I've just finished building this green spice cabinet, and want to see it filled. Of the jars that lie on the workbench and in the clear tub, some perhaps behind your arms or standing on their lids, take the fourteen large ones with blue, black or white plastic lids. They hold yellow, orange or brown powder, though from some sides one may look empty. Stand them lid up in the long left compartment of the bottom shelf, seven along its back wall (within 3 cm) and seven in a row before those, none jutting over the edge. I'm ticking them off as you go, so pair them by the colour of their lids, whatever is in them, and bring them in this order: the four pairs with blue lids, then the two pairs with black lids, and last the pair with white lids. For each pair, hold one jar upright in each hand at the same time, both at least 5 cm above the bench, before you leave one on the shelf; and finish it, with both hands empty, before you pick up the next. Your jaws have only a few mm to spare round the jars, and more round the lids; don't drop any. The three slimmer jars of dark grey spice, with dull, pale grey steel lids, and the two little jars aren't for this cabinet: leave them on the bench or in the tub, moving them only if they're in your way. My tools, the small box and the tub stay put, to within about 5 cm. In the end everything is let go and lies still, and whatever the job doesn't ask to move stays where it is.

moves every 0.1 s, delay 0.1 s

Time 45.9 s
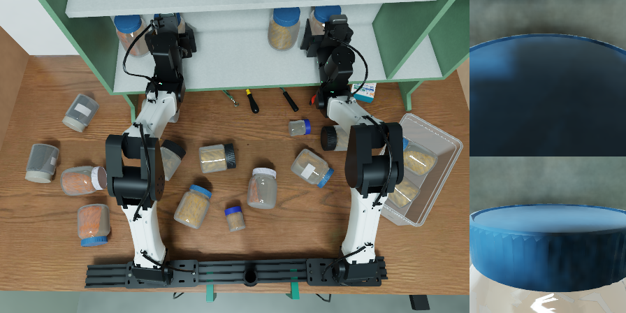C569 R557664418489490599599495510086 L451666413486518597599504513083

R500498492500500500506 L504498490500501500508
R500504484 L508508479496501500500
R499507473497500500500 L509511466496501500500
R498504466 L508507458497500499500
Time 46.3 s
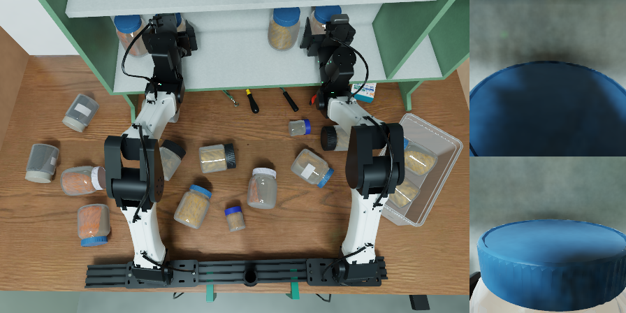C569 R558662416489487599599495510091 L451663412486515598599503513091

R502504461496500500500 L511507454495502501500
R506507459494500499500 L515511452493504504500
R510510459489498497500 L520515453491508508500
R513512460485496495500 L524518454488512512500
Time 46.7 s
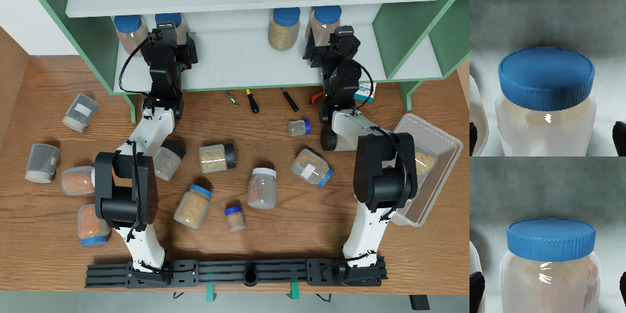C569 R558660407489487599599495510091 L453661400488515598599504512091

R517514462482495493500 L530520458487515514500
R521514462483494492500 L533520460487517515500
R521518464483493492500 L537522462487519516500
R520522465483491492500 L538524463487519517500
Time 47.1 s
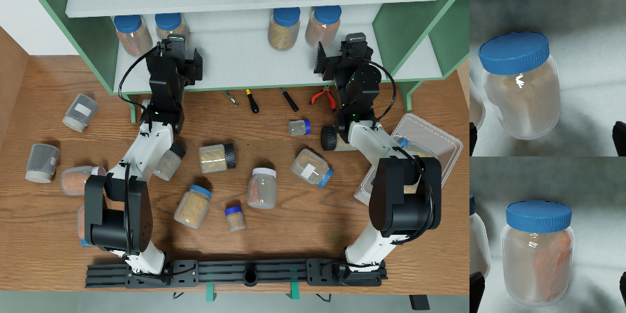C569 R563660395485503599598491515091 L458660388497522597599516500091

R520525467483491492500 L540525464487519517500
R520526467483490491500 L540526465488519517500
R520526467484490491500 L540527466488519517500
R520525467484490492500 L539528467488519517500
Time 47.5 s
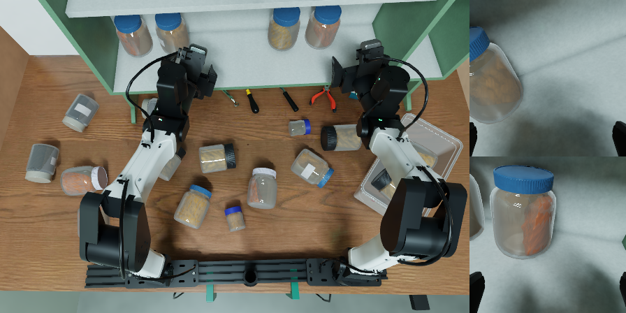C569 R573664384479522595596486524091 L470662379511534594592532478091

R520526467485490492500 L539529467489519517500
R521524468485490492500 L540526467490519517500
R522520469487490492500 L540524466490518517500
R523514471489490492500 L540521467491518516500
